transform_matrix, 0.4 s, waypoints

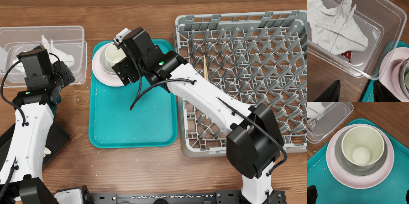R 419 103 181, 48 42 -77, 65 -76 0, 92. L 389 326 178, 64 18 -75, 46 -87 18, 34. Camera 30 33 914, 33 0 -95, -2 -100 -1
right matrix: 0.581 0.654 0.484 0.419 0.502 -0.756 0.419 0.103 0.640 0.000 -0.768 0.181; gripper: 0.092
left matrix: 0.615 0.459 0.641 0.389 0.459 -0.870 0.183 0.326 0.641 0.181 -0.746 0.178; gripper: 0.034

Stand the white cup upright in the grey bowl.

done
